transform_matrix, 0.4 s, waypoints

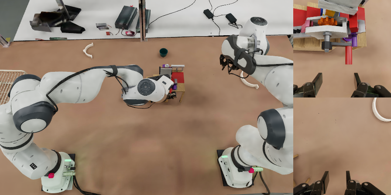R 472 -482 286, 0 0 -100, -40 -92 0, 36. L 316 -127 236, 29 -35 -89, -3 -93 36, 64. Camera -157 -10 1206, 44 0 -90, -2 -100 -1
right matrix: 0.917 -0.400 0.002 0.472 -0.400 -0.917 0.000 -0.482 0.002 -0.001 -1.000 0.286; gripper: 0.036
left matrix: 0.956 -0.035 0.293 0.316 0.074 -0.934 -0.351 -0.127 0.285 0.357 -0.890 0.236; gripper: 0.064

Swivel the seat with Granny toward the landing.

right matrix: 0.917 -0.399 0.003 0.472 -0.399 -0.917 0.000 -0.482 0.003 -0.002 -1.000 0.286
left matrix: 0.961 -0.022 0.276 0.311 0.090 -0.918 -0.386 -0.139 0.262 0.395 -0.880 0.242
